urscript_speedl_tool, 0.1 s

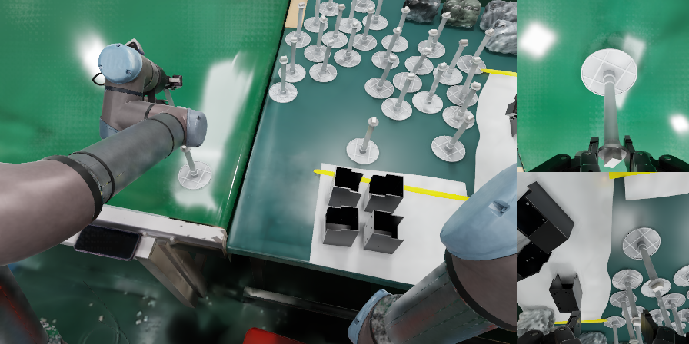R 606 662 546, 21 78 58, -94 0 33, 65. L -287 711 732, 1 79 61, -100 0 1, 28. Camera 880, -3 85 53, 100 4 0

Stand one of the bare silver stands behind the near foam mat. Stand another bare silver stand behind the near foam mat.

speedl(in_tool([0.000, 0.000, 0.000, 0.00, 0.00, 0.00]), a=5) # right
rq_move(64) # right
speedl(in_tool([-0.087, -0.261, 0.066, 0.20, -0.01, 0.25]), a=5) # left
rq_move(254) # left
